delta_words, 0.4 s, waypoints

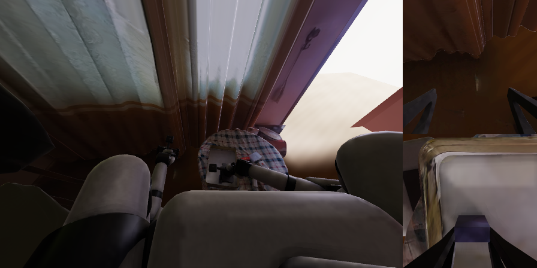R 127 682 287, -25 97 3, 16 1 99, 38. L -221 644 464, -14 69 71, 97 22 -3, 89. Base. Camera 722, 0 72 70, 100 0 0

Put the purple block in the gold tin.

R left 3 up 1 tipaway 1 cw 1 close 6 L right 0 tipaway 0 B500500500
